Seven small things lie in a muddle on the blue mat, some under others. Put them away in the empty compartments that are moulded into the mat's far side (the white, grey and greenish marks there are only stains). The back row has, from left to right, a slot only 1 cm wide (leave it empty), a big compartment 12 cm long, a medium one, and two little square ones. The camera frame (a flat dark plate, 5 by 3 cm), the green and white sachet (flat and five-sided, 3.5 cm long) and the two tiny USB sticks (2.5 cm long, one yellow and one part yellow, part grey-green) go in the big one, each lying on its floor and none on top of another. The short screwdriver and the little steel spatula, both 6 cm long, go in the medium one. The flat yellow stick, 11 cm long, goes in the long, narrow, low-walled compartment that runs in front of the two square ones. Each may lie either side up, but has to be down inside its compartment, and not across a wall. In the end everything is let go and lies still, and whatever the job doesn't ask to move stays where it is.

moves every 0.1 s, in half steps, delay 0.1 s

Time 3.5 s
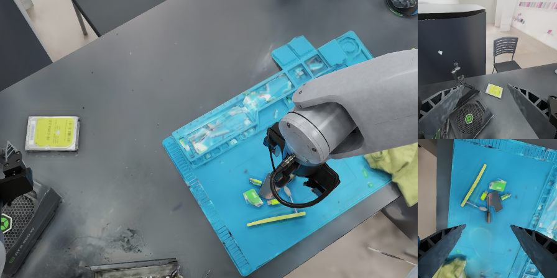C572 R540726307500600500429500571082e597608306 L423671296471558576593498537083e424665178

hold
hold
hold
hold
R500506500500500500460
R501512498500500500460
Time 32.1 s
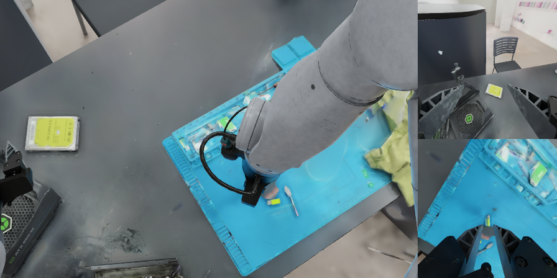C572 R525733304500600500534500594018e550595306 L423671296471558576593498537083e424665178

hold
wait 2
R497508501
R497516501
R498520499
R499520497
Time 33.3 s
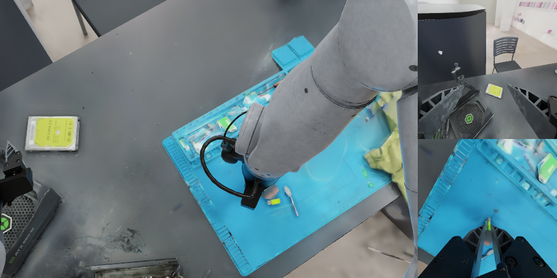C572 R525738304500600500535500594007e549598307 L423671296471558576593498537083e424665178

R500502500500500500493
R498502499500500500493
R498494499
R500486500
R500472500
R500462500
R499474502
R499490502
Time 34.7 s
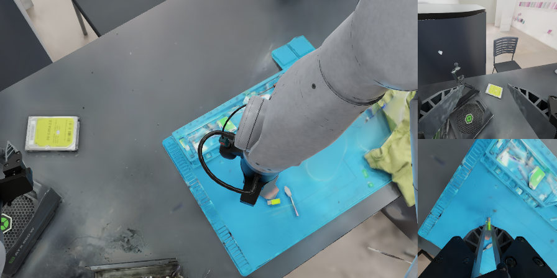C572 R522732306497600500529501596007e551594306 L423671296471558576593498537083e424665178

R461502536502474513493e502510505
R457502540502468513493e501512507
R463504541503464511493e501514507
R468504544502462508493e502516508
R477502544502460505493e502516508
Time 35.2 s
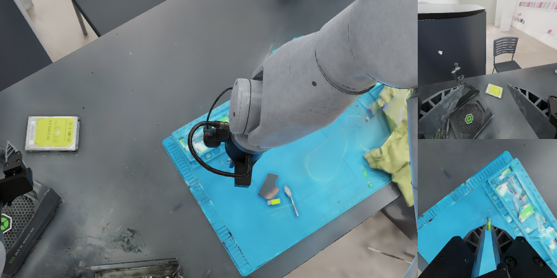C572 R513733315488599498498501600007e551597307 L423671296471558576593498537083e424665178

R487502548502458504493e502516508
R496502548504458500493e502516508
R509504549506460494493e502516508
R516502548505464491493e502516505
R519502548505468491493e502514505
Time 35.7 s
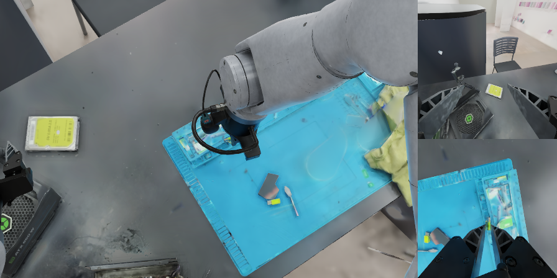C572 R514733326492600497461499592007e552600309 L423671296471558576593498537083e424665178

R523500545506474490493e502512505
R524500539504478489493e502512505
R517500530503484490493e501510503
R508500518502492497493e501506503
R503500506e500502500
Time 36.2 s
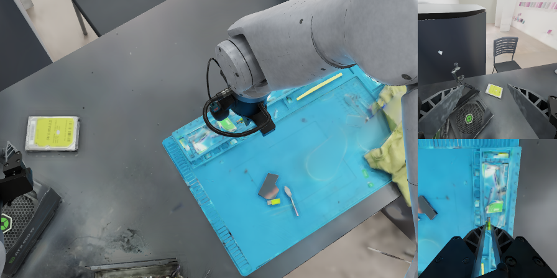C572 R518733335500600500446500584007e552602310 L423671296471558576593498537083e424665178

hold
hold
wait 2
R499510502
R499518502
R500522500
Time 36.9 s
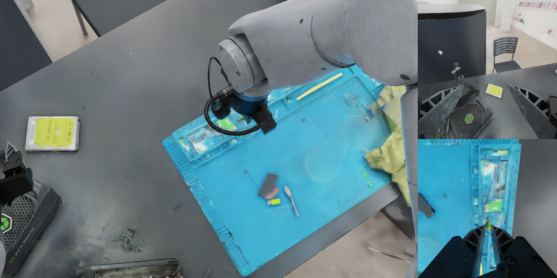C572 R519734335500600500446500584007e552603310 L423671296471558576593498537083e424665178

R498520499
R498516499
R499512497
R498506499500498500514
R498502499500498500505
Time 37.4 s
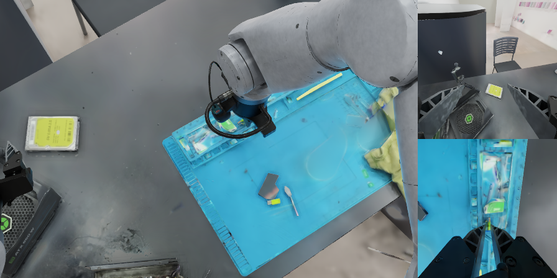C572 R519737335500600500446500584009e551606311 L423671296471558576593498537083e424665178

hold
hold
hold
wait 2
R498488499
R498476499
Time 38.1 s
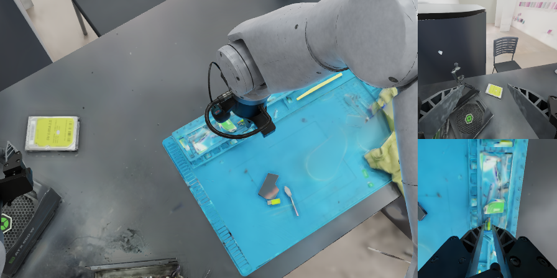C572 R519737335500600500445500584012e551605311 L423671296471558576593498537083e424665178

R499464502500500500529
R501460503501502498529
R502474504501502498518
R501490503
hold
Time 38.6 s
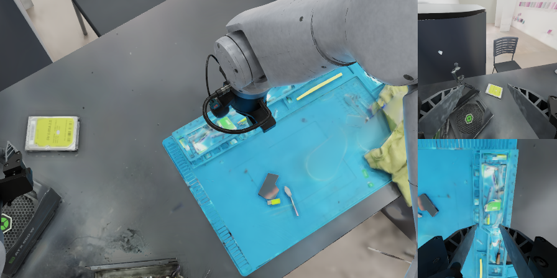C572 R518731335500600500445500584040e552601309 L423671296471558576593498537083e424665178

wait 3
R507502492500496500500e503498499
R519508471502486497500e504492498
R532514440503474495500e505486496
R540516413501464494500e504480493
R541512395499458497500e505478491
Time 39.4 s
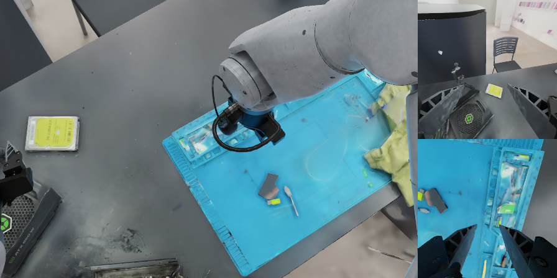C572 R524733325503600502432500573040e552599308 L423671296471558576593498537083e424665178

R537504386497456501500e505478491
R532498387495458502500e503478490
R524494405494466503500e502482492
R514494439496478502500e501488494
R508496474499492502500e501494498
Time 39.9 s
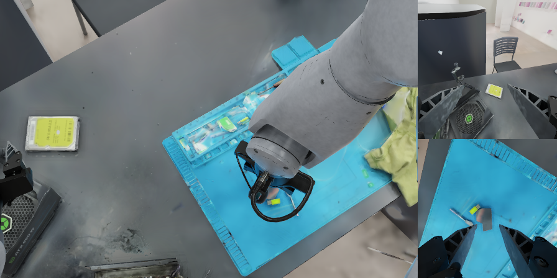C572 R531733302501600500412501548040e553595307 L423671296471558576593498537083e424665178

R501500494
hold
hold
hold
R500510500
R500518500
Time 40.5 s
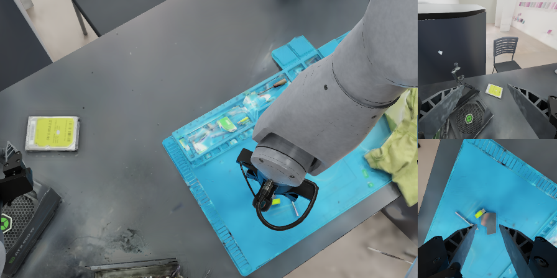C572 R531734301500600500412500547040e553595307 L423671296471558576593498537083e424665178

R499520502
R497518501
R497514501
R498512499
R499506502500498500482
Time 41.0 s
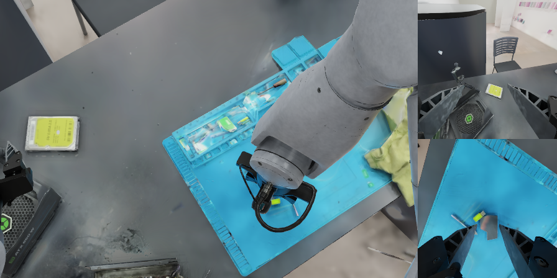C572 R531738301500600500412500547040e552598308 L423671296471558576593498537083e424665178

R499502502500498500482
R499500502500500500489
R499500502500500500492
R499500502500500500492
R499500502500500500492
R498494499
R498486499
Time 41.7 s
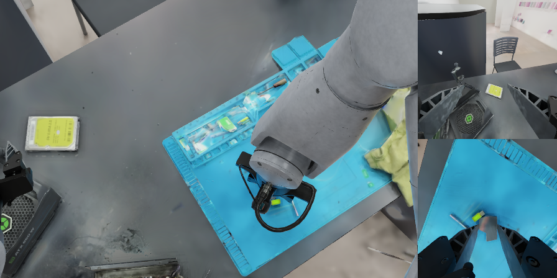C572 R531738301500600500412500547031e552597308 L423671296471558576593498537083e424665178

R498472499
R498462499
R499474502
R499490502
hold
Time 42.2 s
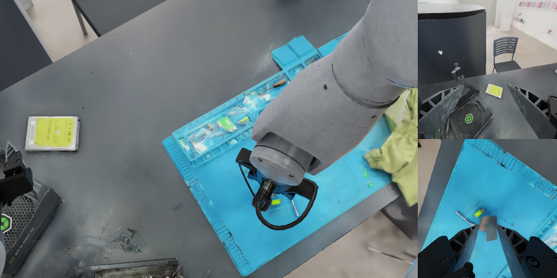C572 R530732301500600500412500547031e553594306 L423671296471558576593498537083e424665178

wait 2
R495500509502504501490e500502500
R479504534505512498490e495510504
R456506565509522496490e486520508
R433508582510532499490e479530509
R417506586507540499490e473536510
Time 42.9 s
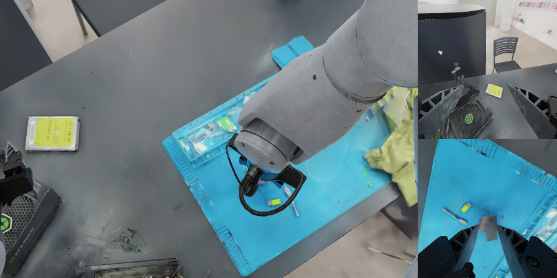C572 R523733312503600504420500560031e551597307 L423671296471558576593498537083e424665178

R406500576503544502490e473540510
R401496561500544504490e474540508
R407494542494538506490e475536507
R423494525492530507490e481530505
R450494515495520504490e489520503
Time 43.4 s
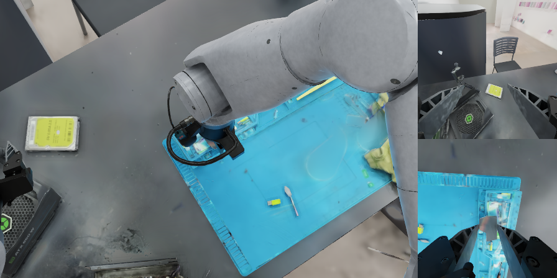C572 R502731325501600500447500585031e546604309 L423671296471558576593498537083e424665178

R480498507499508502490e495508502
R495502502
hold
hold
hold
